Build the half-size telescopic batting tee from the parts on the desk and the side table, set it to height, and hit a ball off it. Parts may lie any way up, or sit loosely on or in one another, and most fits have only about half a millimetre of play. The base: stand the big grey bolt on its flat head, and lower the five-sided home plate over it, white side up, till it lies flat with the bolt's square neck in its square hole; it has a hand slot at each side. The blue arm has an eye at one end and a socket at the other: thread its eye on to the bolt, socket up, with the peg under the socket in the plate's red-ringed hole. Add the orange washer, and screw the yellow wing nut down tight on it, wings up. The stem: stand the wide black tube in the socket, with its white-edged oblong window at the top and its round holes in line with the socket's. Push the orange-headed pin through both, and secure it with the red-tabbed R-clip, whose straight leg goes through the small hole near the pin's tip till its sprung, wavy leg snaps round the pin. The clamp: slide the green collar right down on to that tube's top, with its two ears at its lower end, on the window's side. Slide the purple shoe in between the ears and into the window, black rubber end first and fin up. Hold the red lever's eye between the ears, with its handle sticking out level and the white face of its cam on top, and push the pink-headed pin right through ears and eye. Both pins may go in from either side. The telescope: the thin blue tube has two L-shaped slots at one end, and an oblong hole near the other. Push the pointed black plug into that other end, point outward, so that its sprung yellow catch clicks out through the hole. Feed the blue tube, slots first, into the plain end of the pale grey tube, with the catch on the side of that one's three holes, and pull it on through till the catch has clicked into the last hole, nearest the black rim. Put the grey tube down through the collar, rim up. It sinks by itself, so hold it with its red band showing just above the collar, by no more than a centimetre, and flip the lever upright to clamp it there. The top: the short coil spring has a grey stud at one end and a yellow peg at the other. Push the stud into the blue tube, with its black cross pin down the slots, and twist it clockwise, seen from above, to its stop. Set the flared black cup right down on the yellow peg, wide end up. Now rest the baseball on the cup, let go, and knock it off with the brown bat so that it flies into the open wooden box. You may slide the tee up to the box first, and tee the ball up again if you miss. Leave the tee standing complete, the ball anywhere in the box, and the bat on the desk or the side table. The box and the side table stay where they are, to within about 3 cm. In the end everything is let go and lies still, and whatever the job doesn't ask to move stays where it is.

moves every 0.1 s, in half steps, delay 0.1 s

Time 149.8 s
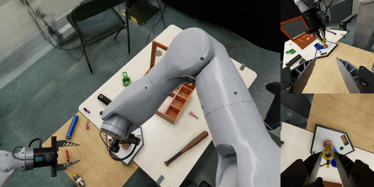C562 R485708305500600501408500539028e534586322 L442697291585547523511527404054e400615218

hold
hold
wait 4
R500506500
R500510500498502498490
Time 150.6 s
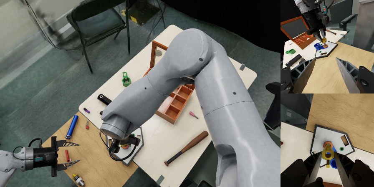C562 R484709304500600500408500538028e534587322 L442697291585547523511527404054e400615218

R502514498
R500512498
R500512498
R500512500
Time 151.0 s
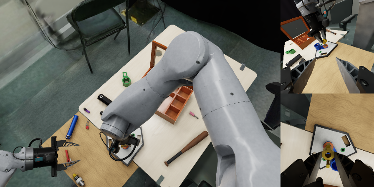C562 R484711304501600500408501539028e533589322 L442697291585547523511527404054e400615218

R500514498
R500512498
R500508498
hold
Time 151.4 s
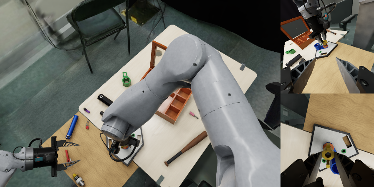C562 R484713304501600500408501539028e532590322 L442697291585547523511527404054e400615218

hold
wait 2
R500500500500500500514
R500500500500500500506
hold
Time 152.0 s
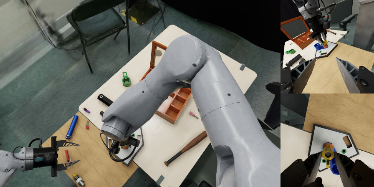C562 R484714304501600500408501539032e532591322 L442697291585547523511527404054e400615218

hold
hold
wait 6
R500502500500500502500
R500506500
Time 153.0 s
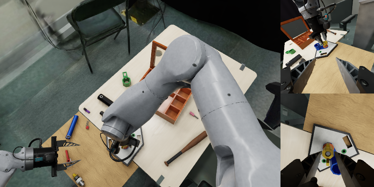C562 R484714304501600500408501539033e532591322 L442697291585547523511527404054e400615218

R502510498
R502512498
R502508500
hold
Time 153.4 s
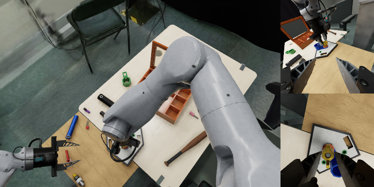C562 R485715304500600499408500539033e533592322 L442697291585547523511527404054e400615218

hold
hold
R500500500500544500500
R500500500500590500500
R503502496498608500500
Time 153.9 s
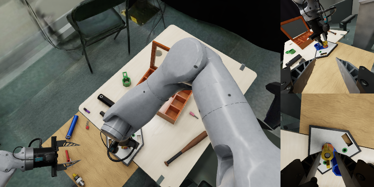C562 R484715305500600500419500558033e536595322 L442697291585547523511527404054e400615218

R505502495496608499500
R505504495496608501500
R507506493496608501500
R509502495498614498500
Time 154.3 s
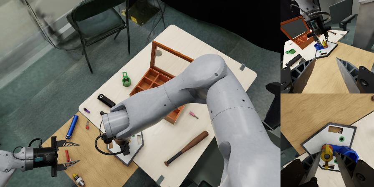C562 R483715305499600500479500598033e549610320 L442697291585547523511527404054e400615218

R511502494499624496500
R515502492497638495500
R523502494495644491500e518524487
R525502494493638491500e514522488
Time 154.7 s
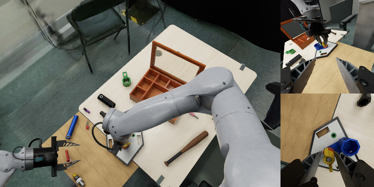C562 R482715305496600500551501586033e555619317 L442697291585547523511527404054e400615218

R515500496497622493500
R505500495498610498500
R499502492498604500500
R501502494498604502500
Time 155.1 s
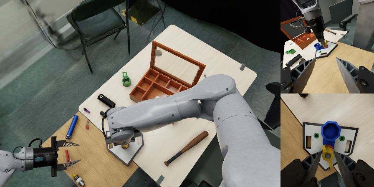C562 R484715305500600501599500513033e558624314 L442697291585547523511527404054e400615218

R501502494498606502500
R503502494498606500500
R501500492498604500500
R497500491498570502500
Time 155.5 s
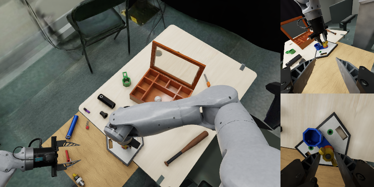C562 R485715305500600501579500439033e560630309 L442697291585547523511527404054e400615218

R497502491498538502500
R496500497498516500500
R496500497
hold
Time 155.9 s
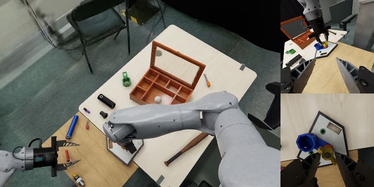C562 R485716304500600499561499420033e561634306 L442697291585547523511527404054e400615218

hold
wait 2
R498498502500486502500
R498498502500474502500
R501482504502482500500
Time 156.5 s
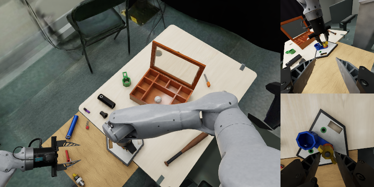C562 R484716304500600499566499425033e561633307 L442697291585547523511527404054e400615218

R501466504
R499460504
R501460504
R501476504500454500500
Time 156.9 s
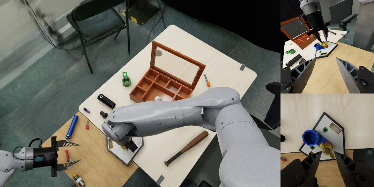C562 R485710303500600499570499428033e561630309 L442697291585547523511527404054e400615218

R499490506502406500500
R503496509504392501500
R503496509502392500500e489450531
R503498509502390500500e487450530
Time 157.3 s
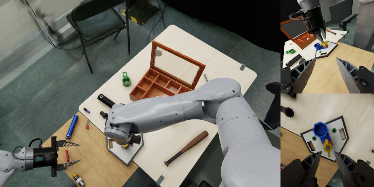C562 R484708303500600498599500485033e560624313 L442697291585547523511527404054e400615218

R500496512504390501500
R501496508502392500500
R499496506502392500500
R501496506502392502500
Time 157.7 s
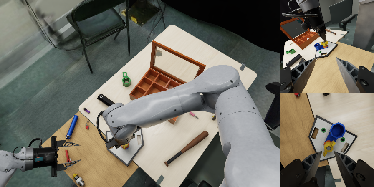C562 R485708303500600499578501562033e557616318 L442697291585547523511527404054e400615218

R501498504500390500500
R503498505502392500500
R501498504502392500500
R504498501500388498500e430394529
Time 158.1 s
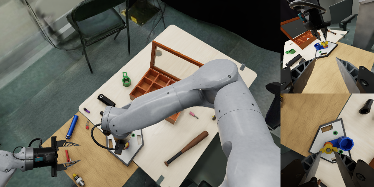C562 R484708304498600499513501599033e554611320 L442697291585547523511527404054e400615218

R507494509505372497500e403364524
R512494514505358497500e388358511
R520494516507346493500e387366495
R527504521508392491500e418418490
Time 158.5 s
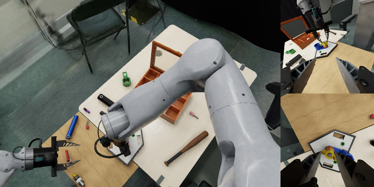C562 R482709301495600497446500584033e543596323 L442697291585547523511527404054e400615218

R523514520508452491500e457472491
R508520512505490497500
R500514500
R502514498
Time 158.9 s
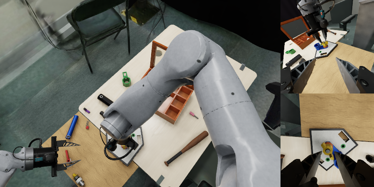C562 R484711304499600500421500562033e533588322 L442697291585547523511527404054e400615218

R500514498
R502518498
R500518498
R502518498
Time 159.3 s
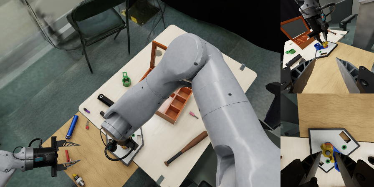C562 R484714304499600500421500562033e533590322 L442697291585547523511527404054e400615218

R502512498
R502506498498544498500
R500502498498586498500
R503502496498602500500
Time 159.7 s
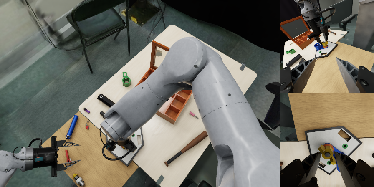C562 R484715305500600500436500577033e536595322 L442697291585547523511527404054e400615218

R507504495498604502500
R507506493496602501500
R511508494496604499500e547556484
R512508492496610497500e522528490
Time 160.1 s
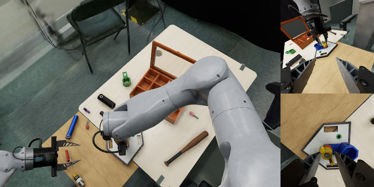C562 R483715305499600500502500600033e550611320 L442697291585547523511527404054e400615218

R508502499501616496500
R510500500499618496500
R509504493496606497500
R505504495498600500500
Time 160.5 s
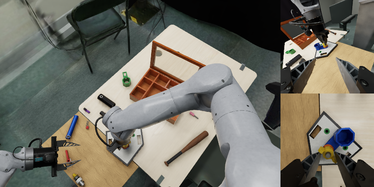C562 R484715305500600500574500568033e554617318 L442697291585547523511527404054e400615218

R505502495498600500500
R505502495498600498500
R503502494498600498500
R501504492498600500500
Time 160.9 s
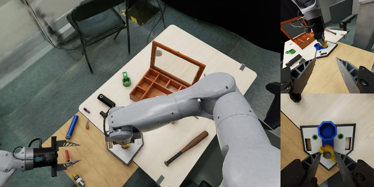C562 R484715305500600500600500499033e557623315 L442697291585547523511527404054e400615218

R501504492498600500500
R503504492498600500500
R501504494498602500500
R501504492498570500500
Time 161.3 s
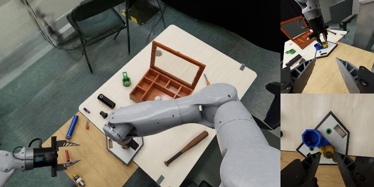C562 R485715305500600500572500431033e560630310 L442697291585547523511527404054e400615218

R502504490498538500500
R501502494498516500500e511542461
R499506484496506501500
R501502496
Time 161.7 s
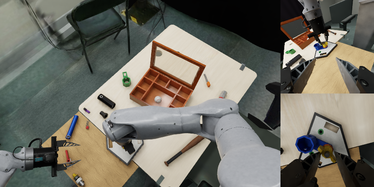C562 R485715304500600500552500415033e561637303 L442697291585547523511527404054e400615218

hold
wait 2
R498500502
R497500504
R497500504500486500500
